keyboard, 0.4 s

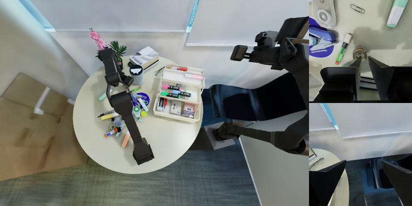R 454 366 433, 10 64 76, 99 2 -15, 86. L -214 591 431, 4 100 9, -86 -1 51, 17. Camera 652, 1 91 42, 100 -1 0

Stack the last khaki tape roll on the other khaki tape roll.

L> d1 r19 s1 x1
